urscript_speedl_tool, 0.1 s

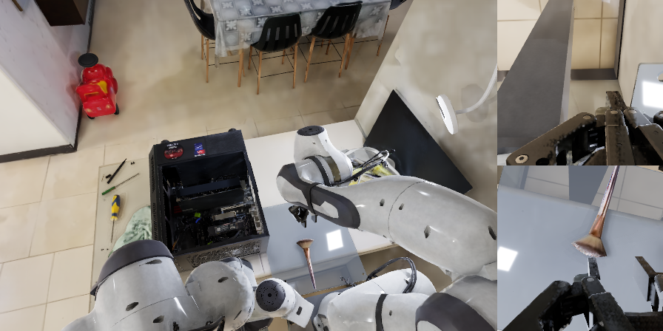R 196 855 324, 12 93 -35, -89 -6 -45, 36. L 144 1039 103, 27 96 6, -22 1 98, 0. Camera 1041, 0 85 53, 100 0 0

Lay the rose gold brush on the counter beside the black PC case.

speedl(in_tool([0.021, 0.001, 0.115, -0.06, 0.07, 0.36]), a=5) # right
rq_move(150) # right
speedl(in_tool([0.000, 0.000, 0.000, 0.00, 0.00, 0.00]), a=5) # left
rq_move(255) # left
